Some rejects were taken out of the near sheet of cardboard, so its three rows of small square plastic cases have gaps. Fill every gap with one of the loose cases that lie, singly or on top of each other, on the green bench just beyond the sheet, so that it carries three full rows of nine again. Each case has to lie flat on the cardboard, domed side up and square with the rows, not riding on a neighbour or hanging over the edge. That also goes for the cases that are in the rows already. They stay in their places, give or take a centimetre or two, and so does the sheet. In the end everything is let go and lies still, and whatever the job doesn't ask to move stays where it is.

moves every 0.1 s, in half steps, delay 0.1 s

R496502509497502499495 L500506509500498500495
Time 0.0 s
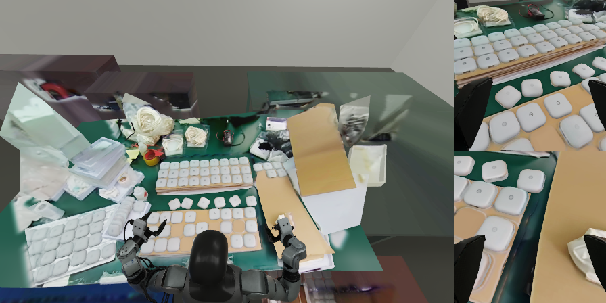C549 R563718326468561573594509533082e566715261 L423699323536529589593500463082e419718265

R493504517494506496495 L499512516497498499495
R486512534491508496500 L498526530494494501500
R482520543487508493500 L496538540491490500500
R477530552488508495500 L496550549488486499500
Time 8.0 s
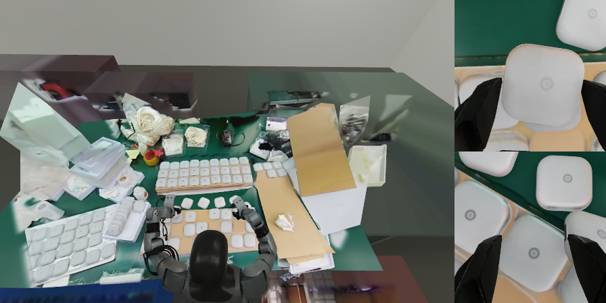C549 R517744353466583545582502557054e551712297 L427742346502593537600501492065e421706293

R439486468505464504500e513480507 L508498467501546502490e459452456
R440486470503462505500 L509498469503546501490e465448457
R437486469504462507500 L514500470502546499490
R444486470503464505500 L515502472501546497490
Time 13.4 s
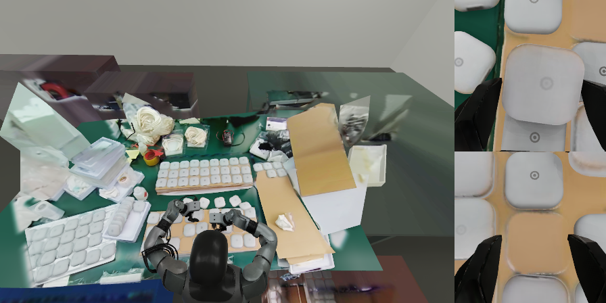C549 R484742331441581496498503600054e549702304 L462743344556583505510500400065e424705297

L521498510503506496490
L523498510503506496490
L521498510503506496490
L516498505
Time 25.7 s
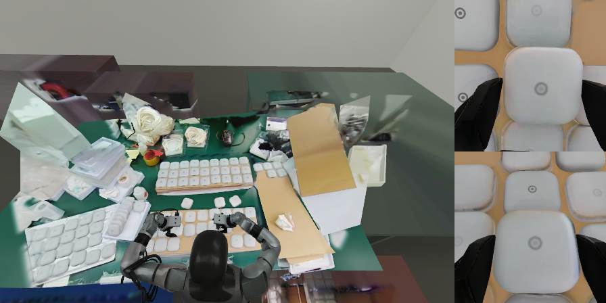C549 R483743330423564497499504600064e553708299 L435744324540592501505499400064e412693278

R496494502 L492492506
R496494502 L494494505
R498494501 L496498502
R499494503
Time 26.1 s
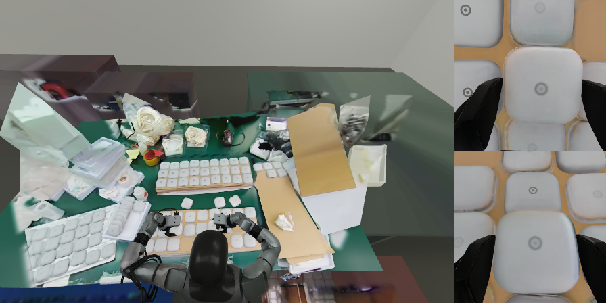C549 R482743330423564496499504600064e553708299 L434743325540592503506501400064e412692278

R498496501
hold
hold
hold
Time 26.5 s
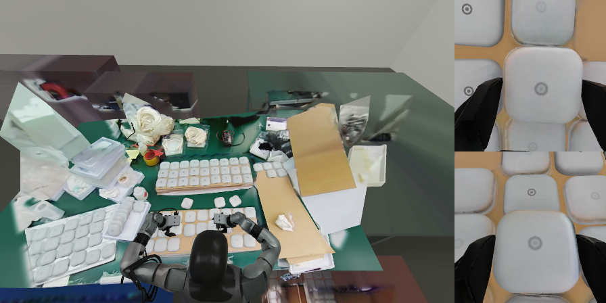C549 R482743331422563497499504600064e553708299 L433743325540592503506501400064e412692278

R501508497500496500490 L500508500504498503490
R502518495499494498490 L500516500506498504490
R501530497 L503526501506500504490
R503538496 L504528503
R504532498 L503526501
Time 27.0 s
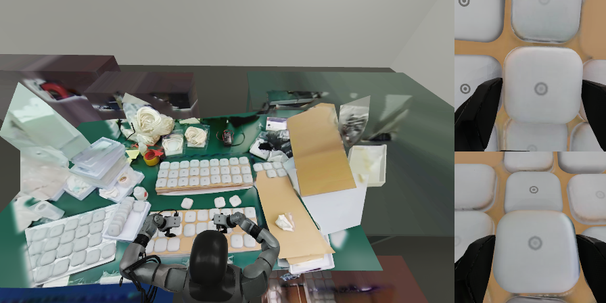C549 R482746330422563495497504600064e552709298 L433746325538592507507504400064e412693278

R504526498 L501524497
R502516499 L501516497
R501512497 L503512496
R503508496 L503508496
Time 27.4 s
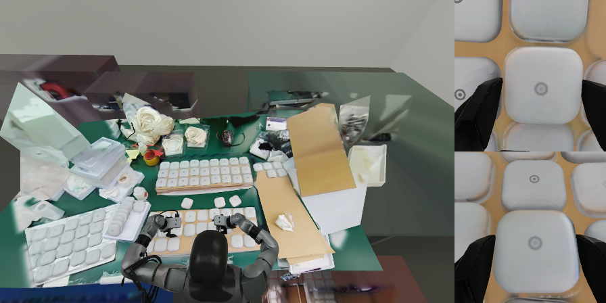C549 R482748330422563495497504600064e551711298 L433748325538592507506504400064e412694278

R503506496 L503506496
R501506497499500498514 L503506496497500499514
R501506497499500498505 L503506496497500499506
R501504497 L501504497
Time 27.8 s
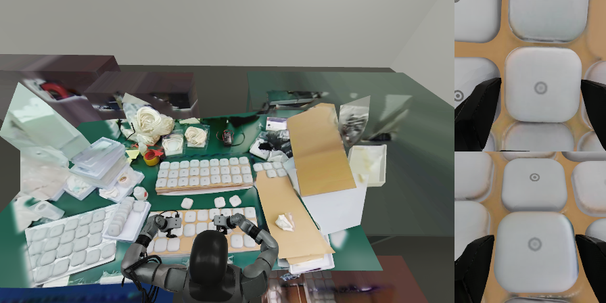C549 R482749330422563496497503600071e551711298 L433749325538592506506504400072e412695278

R501504497
hold
hold
hold
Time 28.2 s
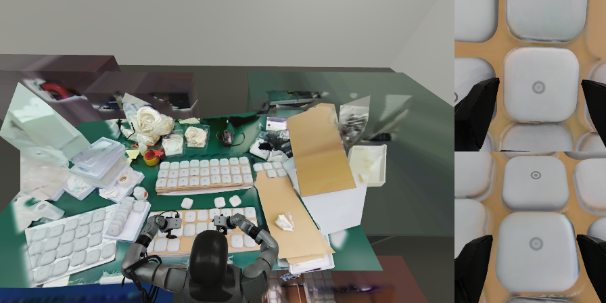C549 R482749330423564495497504600069e551711298 L433749325538592505507503400070e412695278

R500490500 L500490500
R500480500 L500480500
R500464500 L501464502
R498452501 L505452502
R500458513501508502508 L506460512501492497507
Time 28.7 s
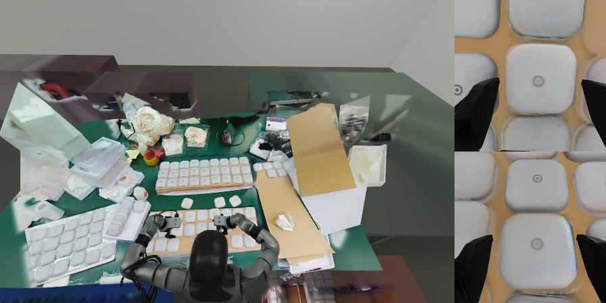C549 R483745330424565495497504600069e552709298 L433745325536593505507503400070e412693278

R500472522498516501508 L507472523501484497507
R505482540496532497505 L511484539501472497505
R509486552495542496500 L510492546501464497500
R511488562495546494500 L508498554497458499500
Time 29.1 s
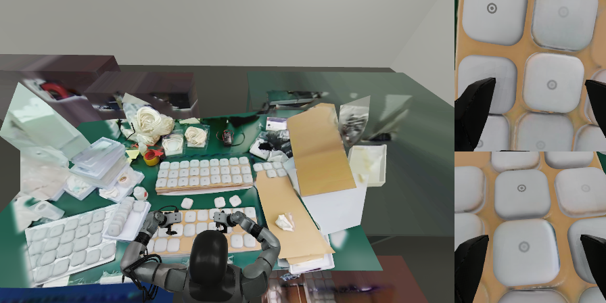C549 R484743334425566503508506599076e552708299 L434741330537592511518504402076e413693280

R512490563495548494500 L504504556496456500500
R514492567496548493500e478510509 L501504558496454502500
R518496565496550493500e473512509 L496508554496454502500
R518496565496550493500 L497506551496454502500
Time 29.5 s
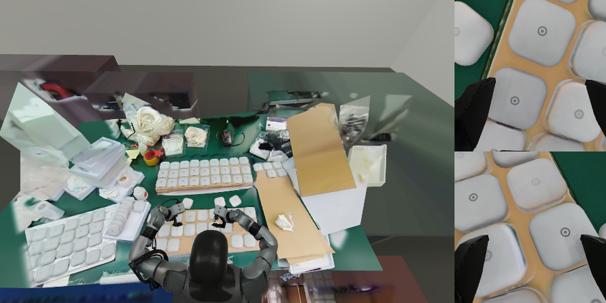C549 R485742345431569522537508592076e549708301 L437741341535592520544503410077e416698288

R524498564495552491500 L499506550496454502500
R516496557495550494500 L498504548496454502500
R517496554495550494500 L497506547497454504500
R518498552494550492500 L496506545499454503500
